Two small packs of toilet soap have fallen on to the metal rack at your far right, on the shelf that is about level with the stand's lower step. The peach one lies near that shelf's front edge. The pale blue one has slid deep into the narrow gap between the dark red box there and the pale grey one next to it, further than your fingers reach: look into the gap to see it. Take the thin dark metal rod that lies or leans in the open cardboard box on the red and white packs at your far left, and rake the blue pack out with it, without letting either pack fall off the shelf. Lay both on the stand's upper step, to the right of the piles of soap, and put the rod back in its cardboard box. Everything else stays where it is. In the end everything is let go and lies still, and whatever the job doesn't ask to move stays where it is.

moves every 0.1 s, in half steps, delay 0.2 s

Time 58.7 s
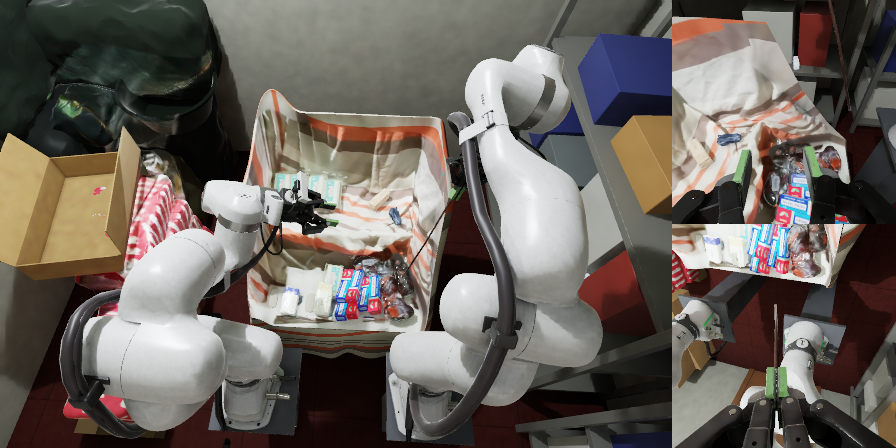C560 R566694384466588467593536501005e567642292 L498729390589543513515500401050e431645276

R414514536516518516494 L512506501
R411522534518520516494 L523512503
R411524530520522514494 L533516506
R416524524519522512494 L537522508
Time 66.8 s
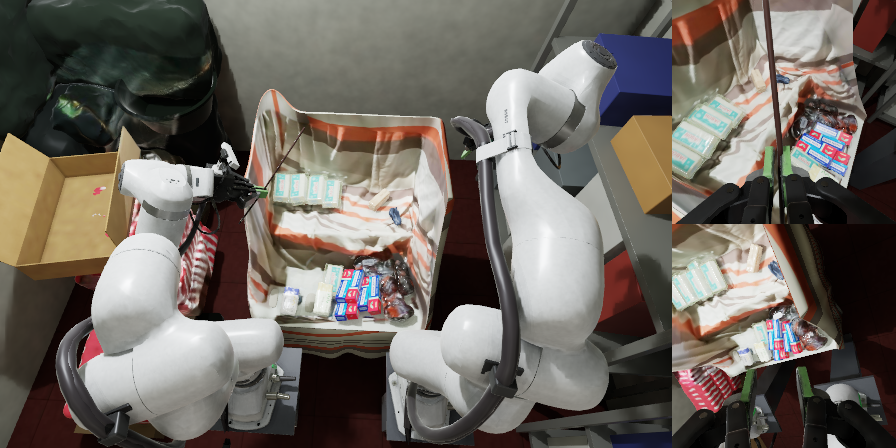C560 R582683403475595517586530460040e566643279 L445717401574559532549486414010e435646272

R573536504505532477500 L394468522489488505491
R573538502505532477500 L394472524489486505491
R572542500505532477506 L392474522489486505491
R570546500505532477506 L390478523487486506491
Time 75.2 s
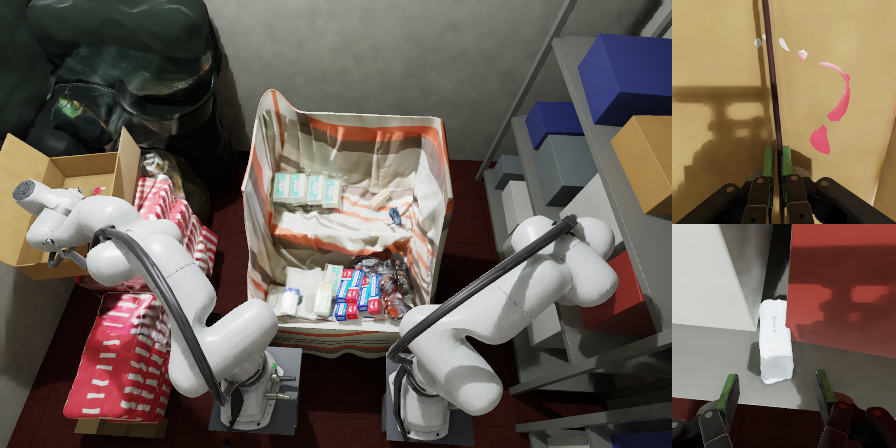C560 R710829390568573507511500401070e622692341 L272812416496599514596500528010e376714352

L504500498
L504500498
L504500498
L504500498
L504500498
L504500498
L504500498
L504500498
L504500498
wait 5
R518518502 L502504502
R539534506 L502508504
R551548506500500498496 L502514504
R559562505 L502520504
R555564506 L500524504
R549560506 L498526504
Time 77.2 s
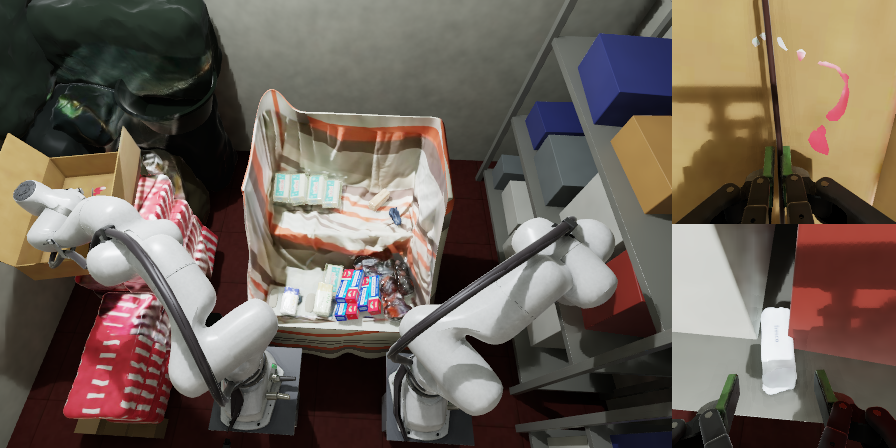C560 R715831391570571507510500401066e624696341 L273813416497599514596499528010e376715352

R535546506 L497526506
R523532505 L493526509
R515520504498498502460 L491520509
R508512503498498502460 L487514510
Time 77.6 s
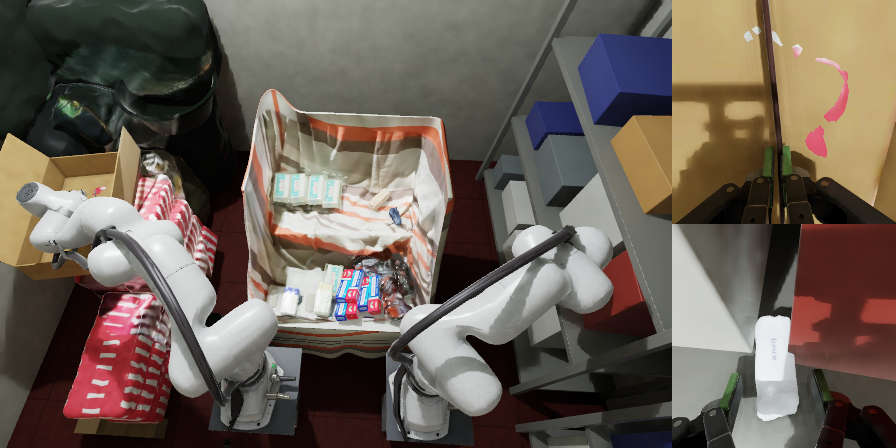C560 R720838391570571508511500401066e626703341 L274816416498599513596498527010e376715353

R506510501496498502460 L485510512
R506510499496500502460 L485506512
R504510498498500502460 L485506512
R502506498498500500470 L485506510
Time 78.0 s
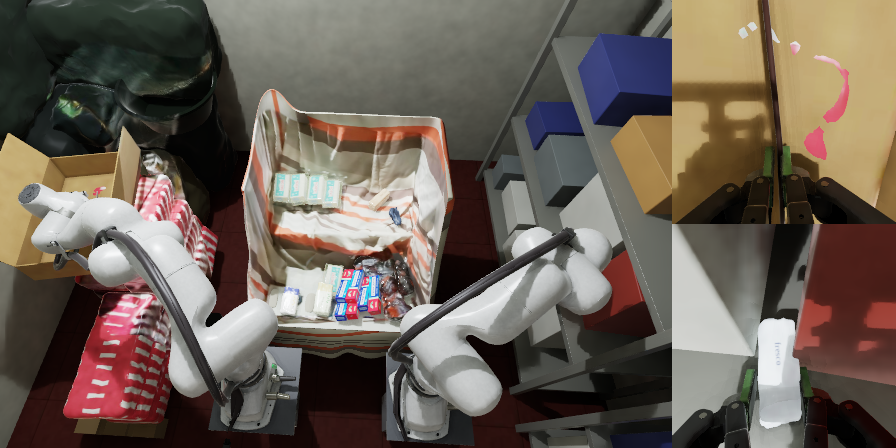C560 R721838392569572508511500401030e627705341 L275817416498599513596498527010e376716353

R500506496498500500470 L487506508
R498506496498500500470e505502493 L486506504
R498506496e505502493 L490504501
R498506496 L494502501
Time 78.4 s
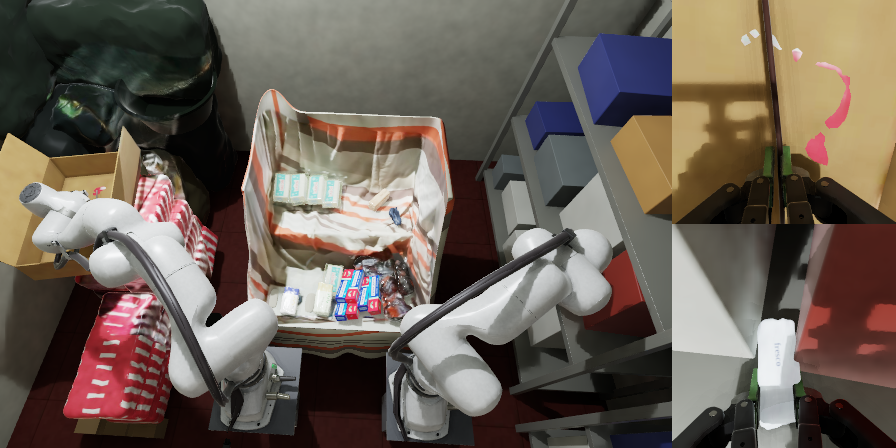C560 R721838392569572508511499401029e627706341 L274818417497599514596499528010e376718352

R498506496
R498506496
R498506496
R498506496 L502498500502500500519
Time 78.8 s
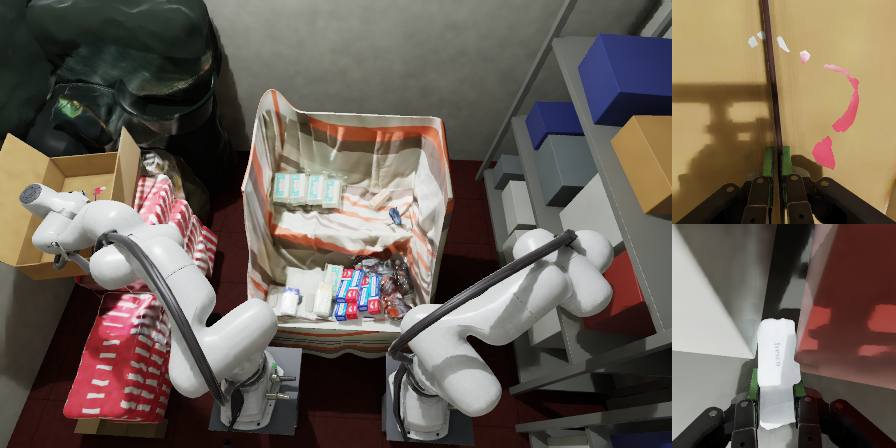C560 R721838392569572508512500401029e628706340 L273818417496599514596500528010e376719352

R498506496 L502498500502500500519
R498506496 L504500498502500500519
R498506496 L506500497502500498509
R498506496 L506500497
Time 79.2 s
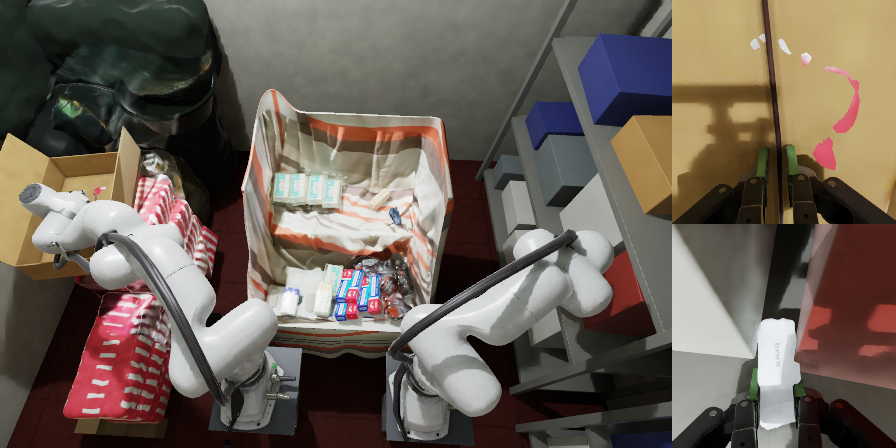C560 R721838392569572508512500401029e628706340 L272818417495599514596501528028e376719352

R498506496 L506500497
R498506496 L506498497
R498506496 L506498497
R498506496 L504496500
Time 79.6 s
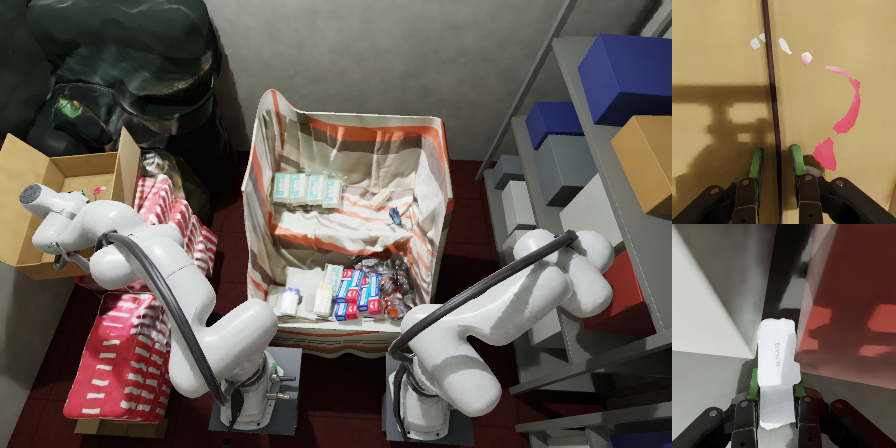C560 R721838392569572508512500401029e628706340 L272818417496599514596500529028e376719352

R498506496 L504496500
R498506496 L504496500
R498506496 L504496502
R479496494 L502472502
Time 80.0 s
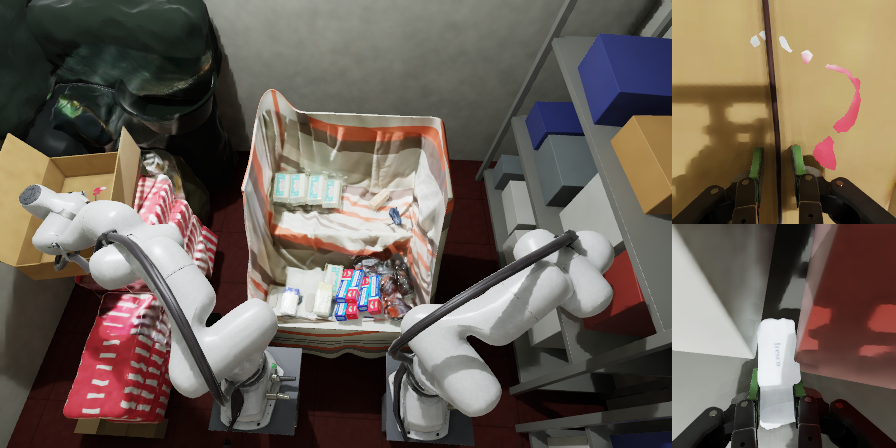C560 R721838392569572508512500401029e628706340 L273818417496599515596500529028e376719352

R461486492 L502448502
R442472488 L502422500
R428458488 L506408499
R422446487 L509410495
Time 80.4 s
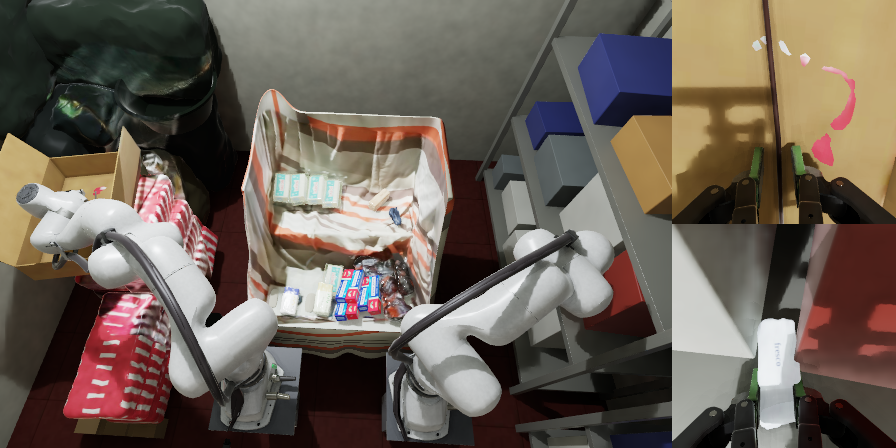C560 R720838392569572508512499401029e627704340 L272813418495599516596500528028e376715352

R438446487 L511438491494500497500
R442412488501502494490e464396484 L508424485492500499500
R444380488501502492490e455376475 L506406481490500499500
R456386489503502492490 L506422481490500499500
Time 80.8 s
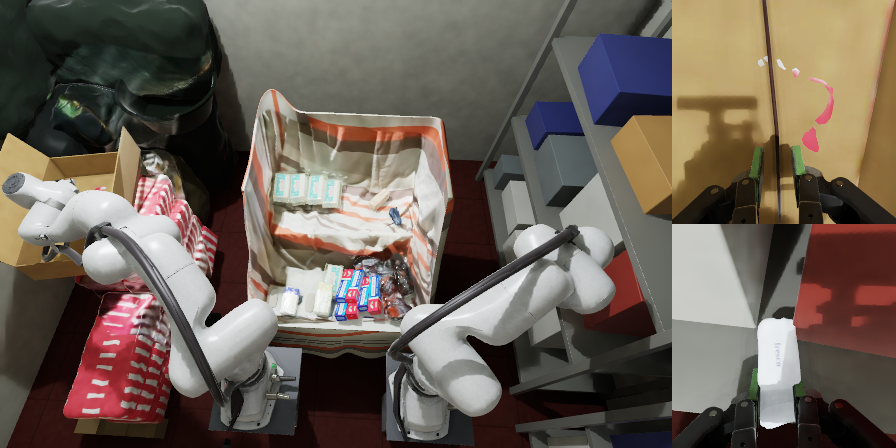C560 R711836392566575507512499401029e625697340 L272799419496598519596498528028e377707352

R468404486501502492490 L506446481490500499500
R480430480501502492490 L504478481490498499500
R486452481499502492490 L504500481490498501500
R490462485499502492490 L502508484490498501500
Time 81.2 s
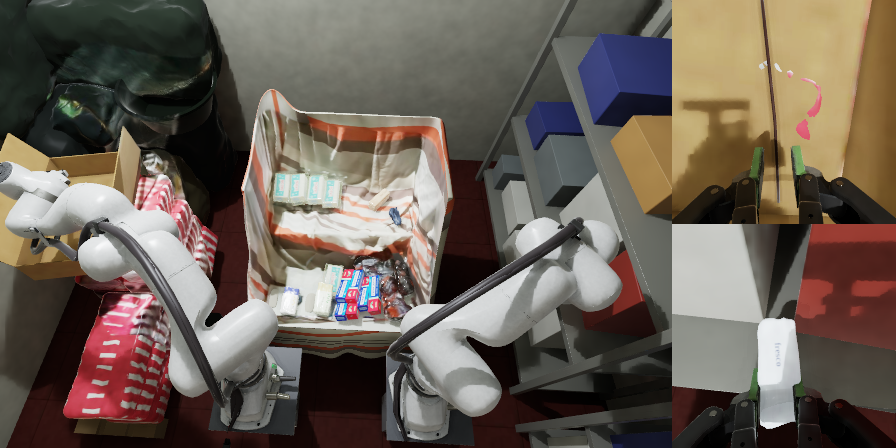C560 R707828392567574508512500401029e623690339 L273790419497598519596498527028e378702351

R493462489501502492490 L500506484490498501500
R493464495501502494490 L497500488492498503500
R495470494 L495498493
R496482496 L498498496
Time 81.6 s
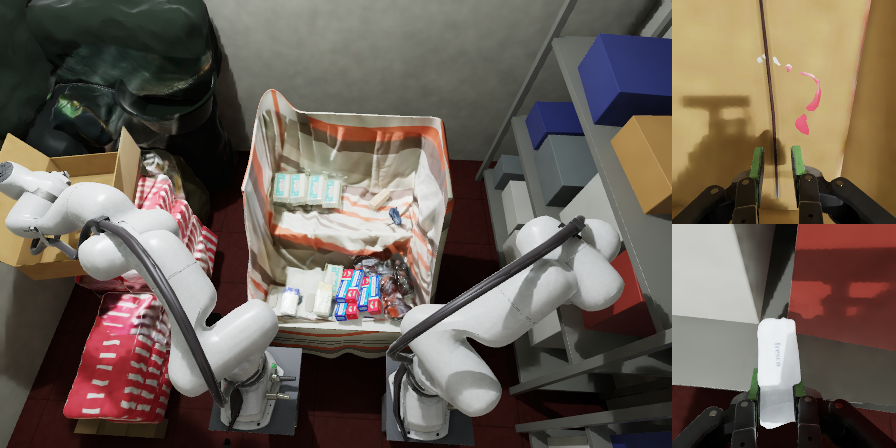C560 R706825391568573507511499401029e621687338 L273791417497599516596499527028e379702352

R498494498
hold
R500508502
R502508504
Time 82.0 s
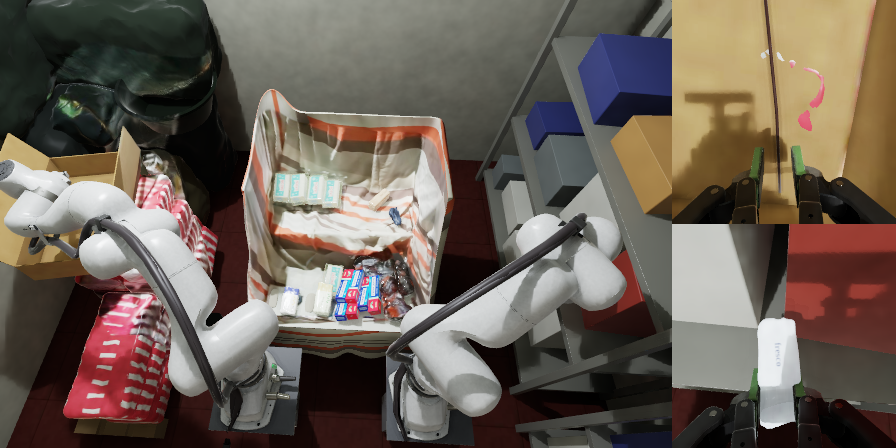C560 R706822390569572507511499401029e620684337 L273790417496599514596500528028e379702352

R503506506
R503506506
R503506506
R503506506
R504506504
R504506504
R506504503
R506502503
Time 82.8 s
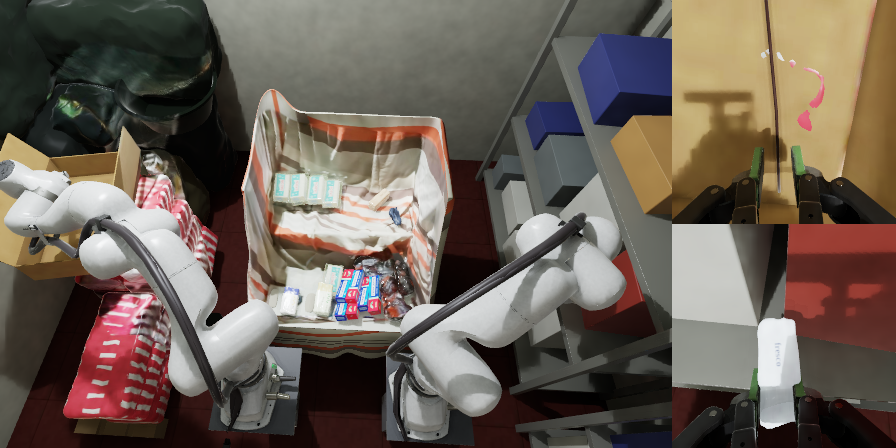C560 R705823390569572507511499401029e620684337 L273790417496599514596500528028e379702352

R504500504
hold
hold
hold
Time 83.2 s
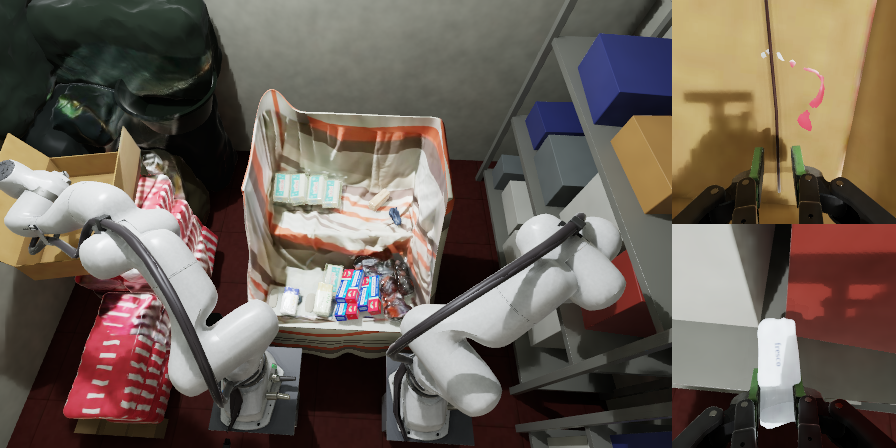C560 R706823390569572507511499401029e620685337 L273790417496599514596500528028e379702352

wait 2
R472466503 L502456502
R445434508500498502490 L506414501
R419400511 L508374499
R400374505498498504490 L512348497
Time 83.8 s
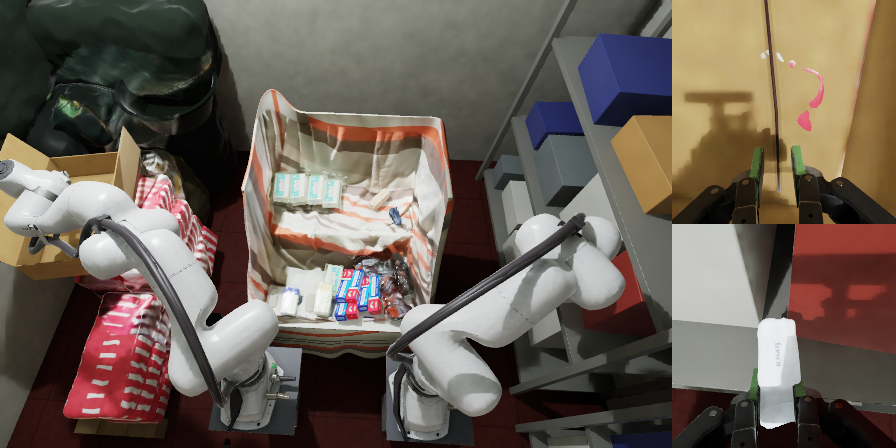C560 R705822392569572508511500401029e618682337 L273788417496599515596500528028e380700352

R391362498496496504490 L515342494
R388358491494496505490 L517346494
R386362485495496507490 L523356493
R385366481495496507490 L529362491
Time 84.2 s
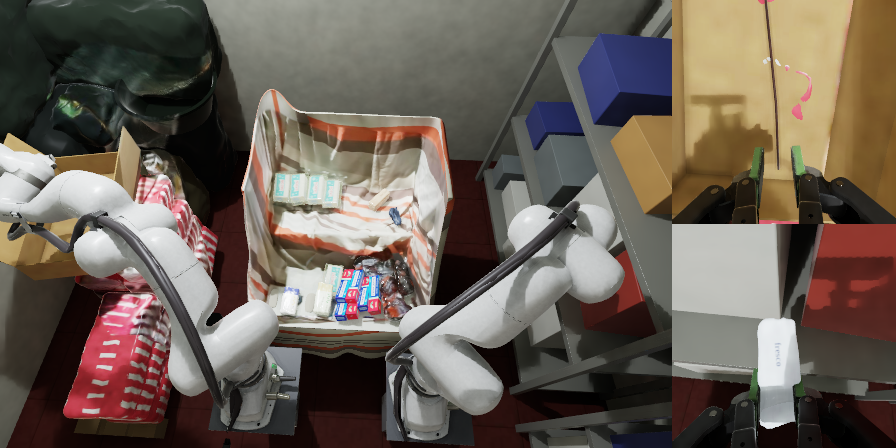C560 R693806397568572510512501401029e609671335 L274765417496599515596500528028e382692350

R385368483495496507490 L545368489500500498511
R383370483493494507490 L559372485500500498511
R386370485493494505490 L582384479500500498521
R386370485492494503490 L601398470500498498512
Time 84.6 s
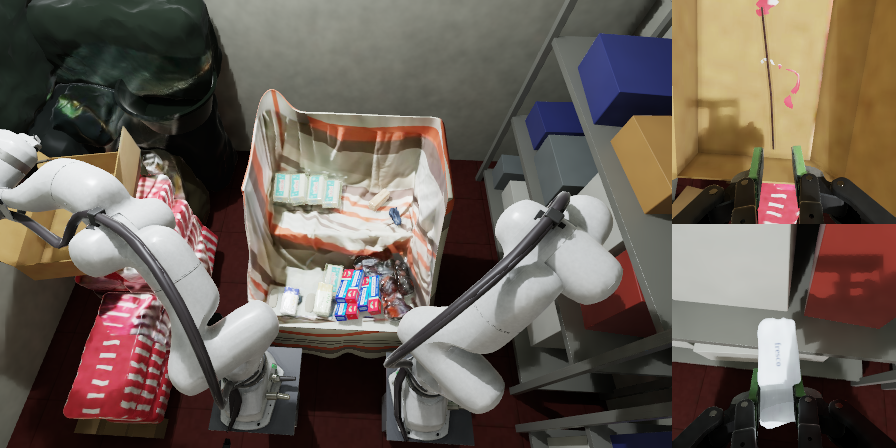C560 R680788400566574510513502401029e597658328 L278744417496599515596500527039e386682347

R397382482492494503490 L613422467500498498526
R409394476492496501490 L617442464502500496516
R418406473492496501490 L611458465504500496515e591392437
R425412474492496499490 L605464468504500498521e584402428
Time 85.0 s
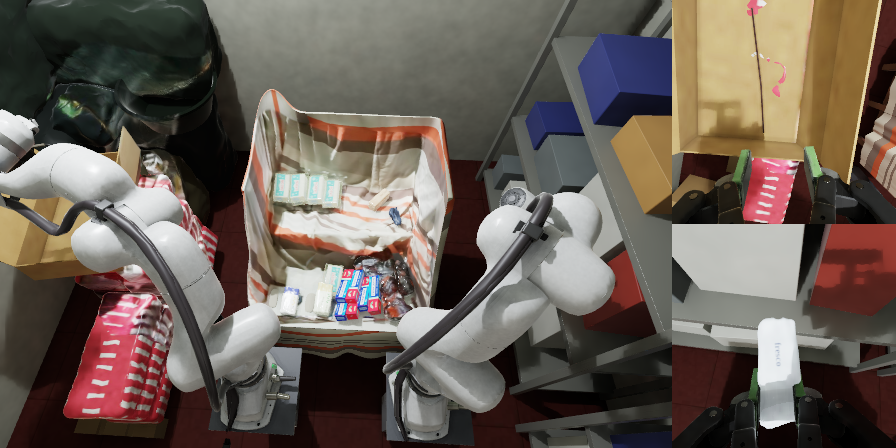C560 R666772403564576512515503401029e585649319 L290729414495599513596501528059e396670344

R427414476492496499490 L601466468506500499514
R427416478492496499490 L602464474506500499512
R427414480492496501490 L579476485508500499500
R427414480492496501490 L553488492508500499500
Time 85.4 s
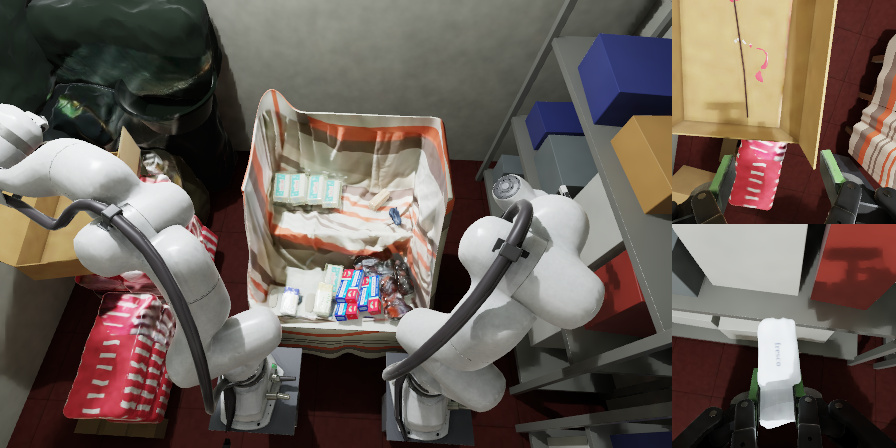C560 R657760403563577513516503401029e575644311 L303722409496599511596501528080e406659337

R429414480492496501490 L528498497506500501500
R429416480492496499490 L512504499
R429416480492494499490 L506504503
R429420482492494499490 L505502506
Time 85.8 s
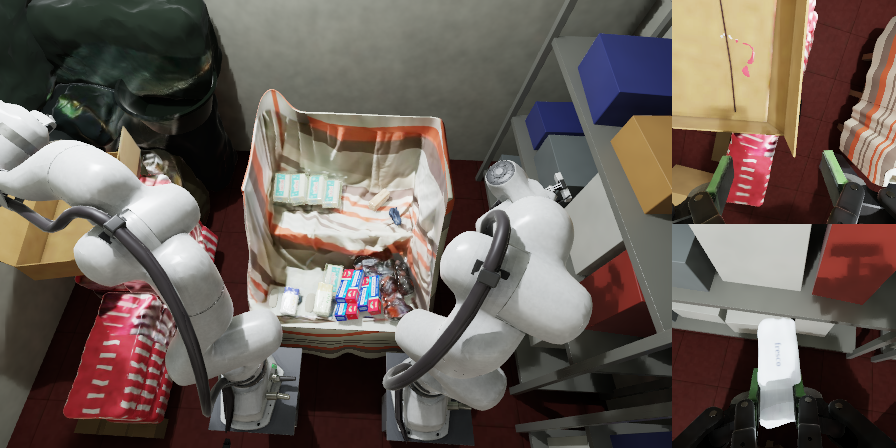C560 R647747405562577513517503402029e565642303 L309721407497599513596499528080e411654332

R427422482492494501490 L505498506
R426424484492494501490 L502496502
R428428484492494501490 L502496500
R424430487492494501490
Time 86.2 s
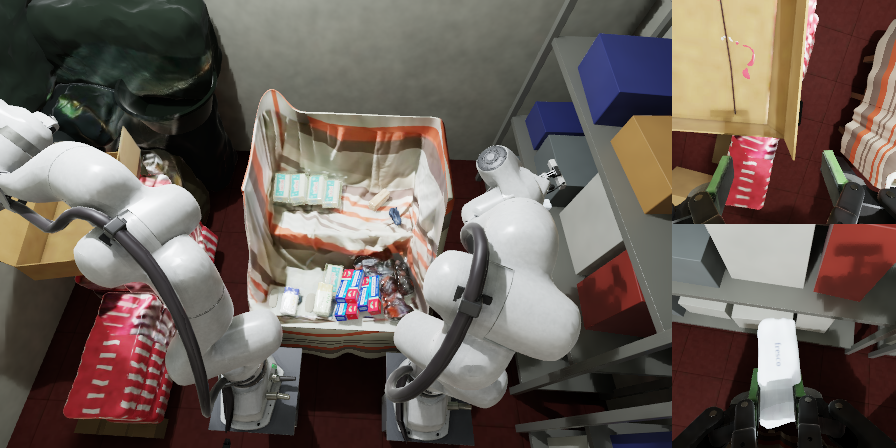C560 R638737406561578514518503402029e560642296 L310721408496599514596500528080e411653331

R424430491492492501490
R425432495492492501490
R423434499492490501490
R420436501492490501490
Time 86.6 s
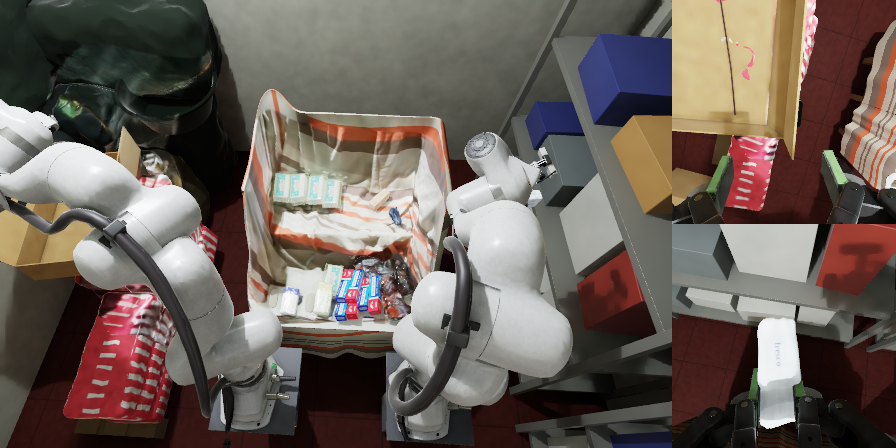C560 R627728407560579515521503402029e555642289 L310721408496599515596500528080e412652331

R420442503492490501490
R418446505492488501490
R416450508492488501490
R416452508492488501490
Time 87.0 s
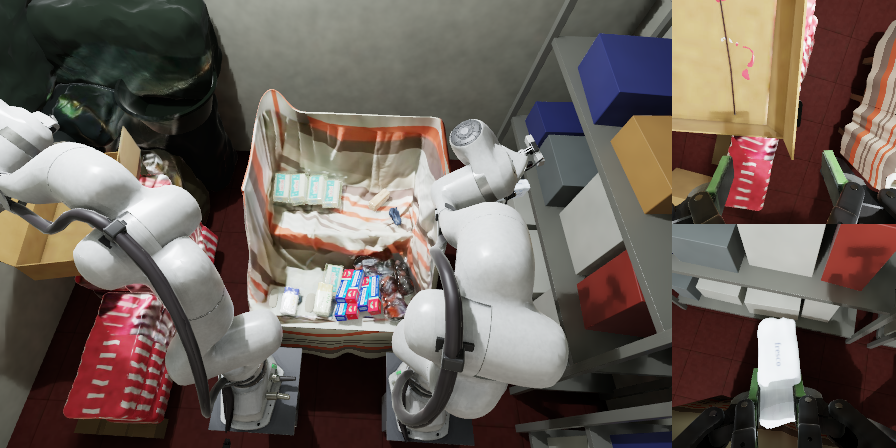C560 R615720410559579517525503403029e553643285 L310721408496599515596500528080e412652331

R414458508490488501490
R411462510490486503490
R413466512492486503490
R411472512492484503490
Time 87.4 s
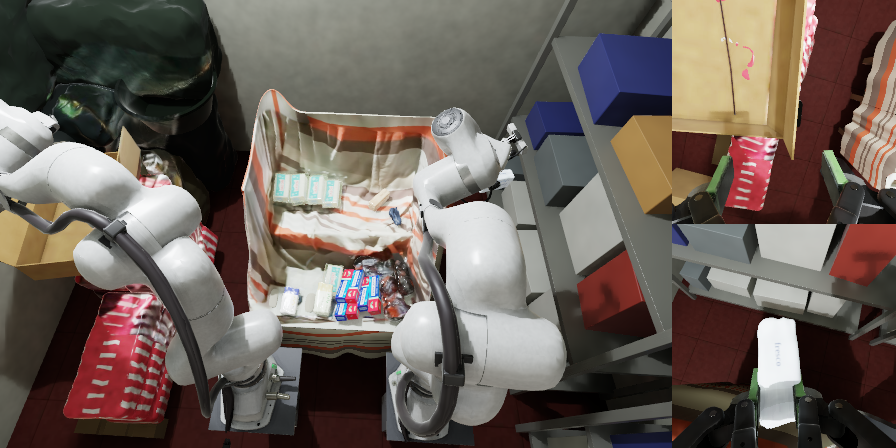C560 R602714413557580519530502404029e552643283 L310721408496599515596500528080e412652331

R409476514492484501490
R409480512490484501490
R409488516490484501490
R408496521492484501490
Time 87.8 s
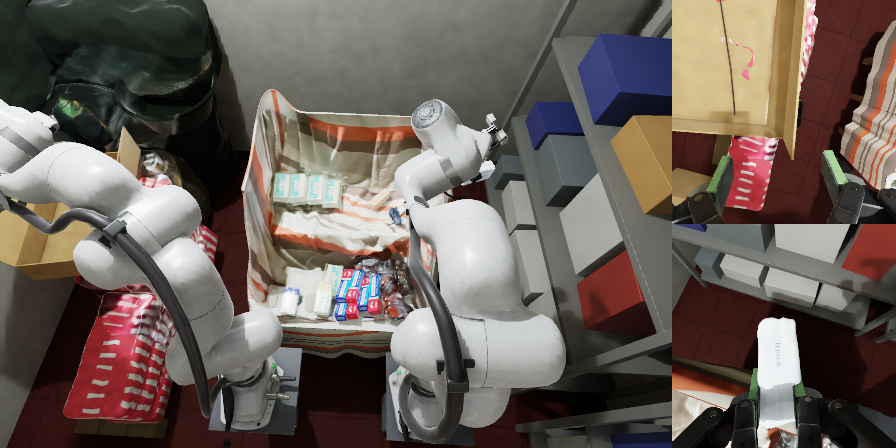C560 R588710416555580523536503407029e552643282 L310721408496599515596500528080e412652331

R410504522492484501490
R410514526492484501490
R412522526492486501490 L496498500
R415528528494488501490 L496498500
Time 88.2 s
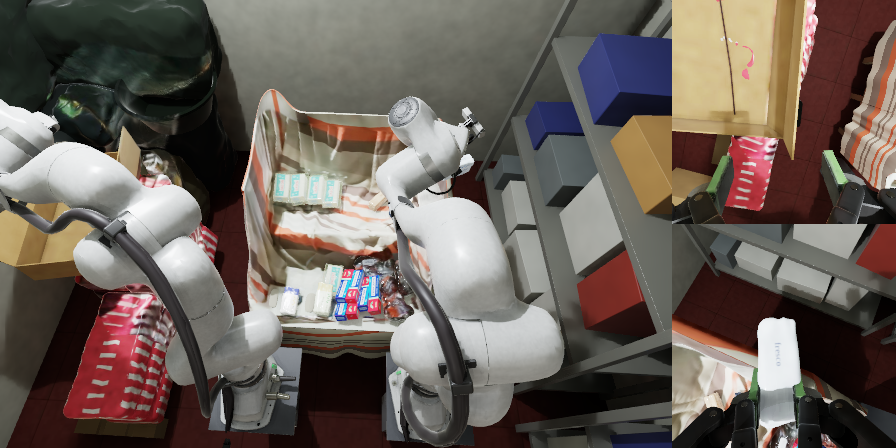C560 R575710420552581528544502410029e552643284 L310721408496599514596500528080e412653331

R417538530496490500490 L496498500
R419546531496490498490
R423548535498488498490
R430554538500488496490
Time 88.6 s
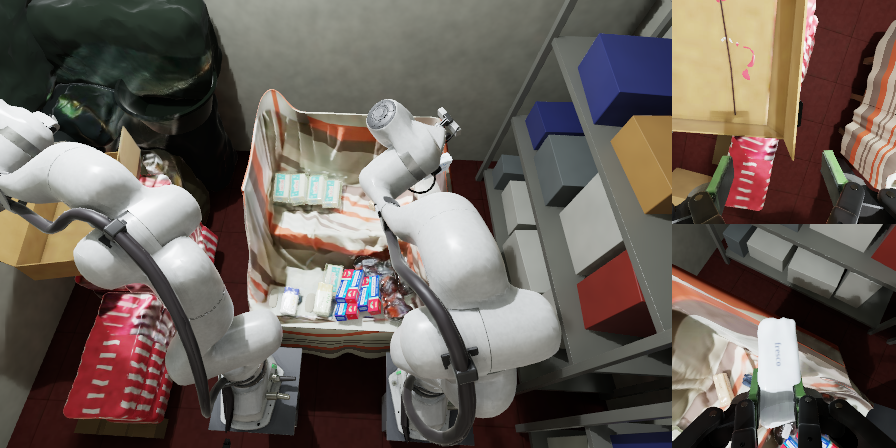C560 R562715423550581529550501413029e552643288 L310721408496599514596500528080e412653331

R436560542502486496490
R440562541503488494490
R444570541503488494490
R446574540503488494490
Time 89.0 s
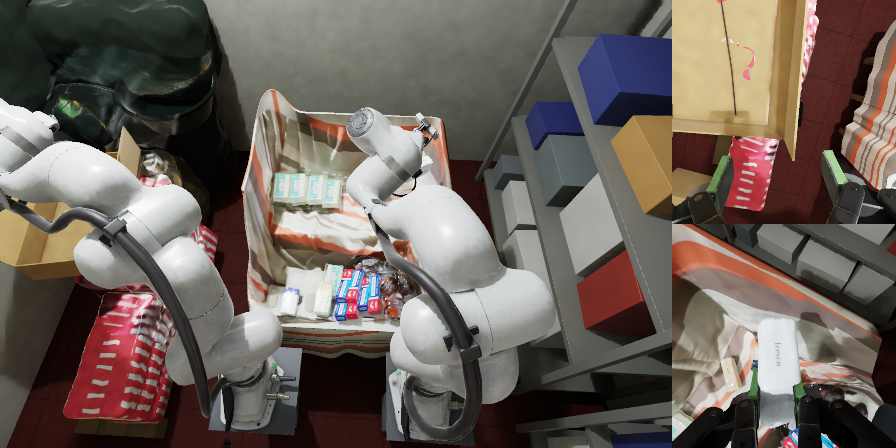C560 R550725428549581532555500416029e552642296 L310721408496599514596500528080e412653331

R448576538504488496490
R450578538504488496490
R452582538504490496490
R454580537504490496490
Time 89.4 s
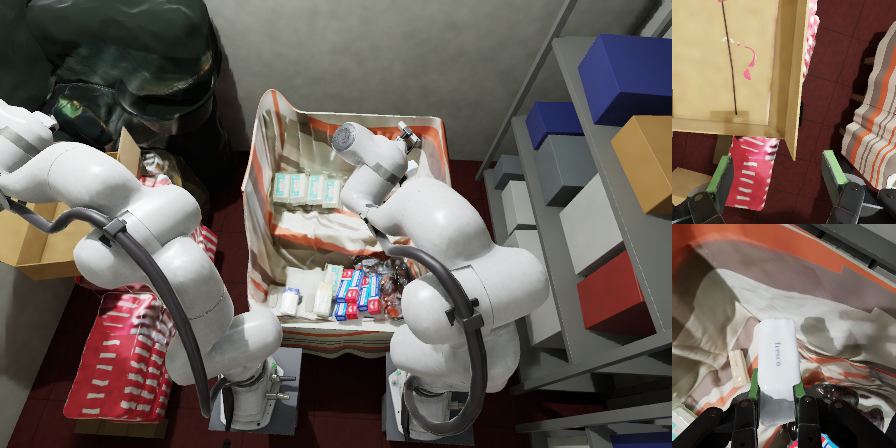C560 R544735431550579535558500419029e553643304 L309721408496599514596500528080e412653331

R454582537504490498490
R452584540504490498490
R452582538504490498490
R450584538504490498490
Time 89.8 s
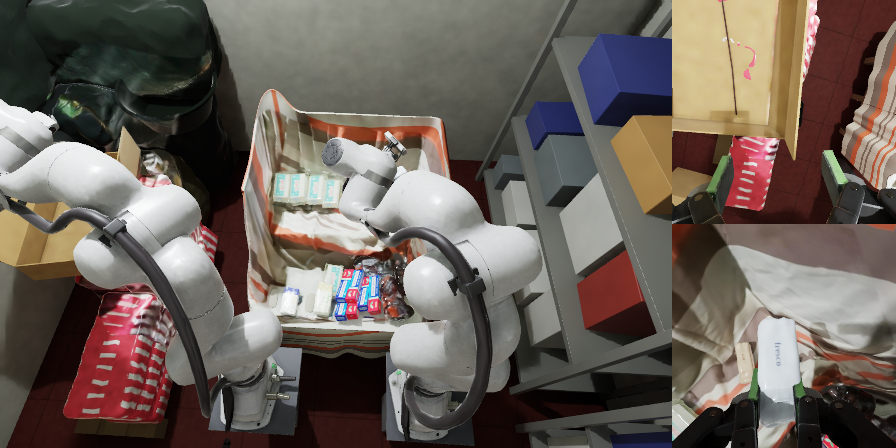C560 R538747435550577539561500421029e554645314 L309721408496599514596500528080e412653331

R450584538504490498490
R452582538504490498490
R452582536504490496490
R452582536504490496490
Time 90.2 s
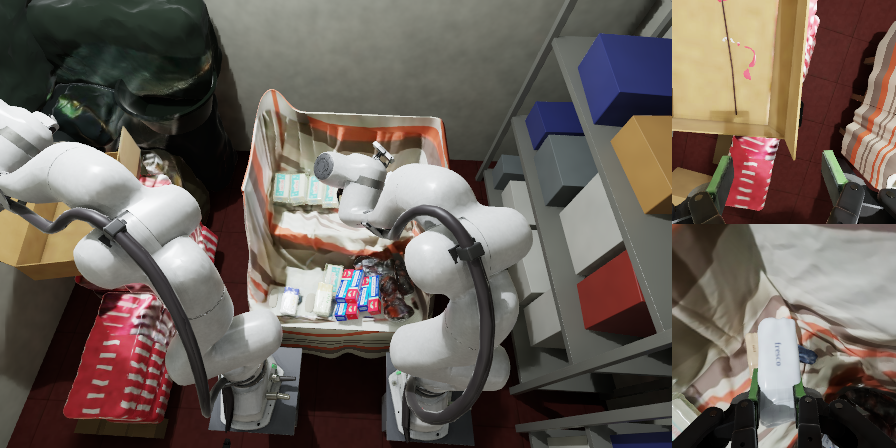C560 R532760439549576542565500424029e555649326 L309721408496599514596500528080e412653331

R456580535503492494490
R458580535503492494490
R460580537503494494490
R460578537503494494490
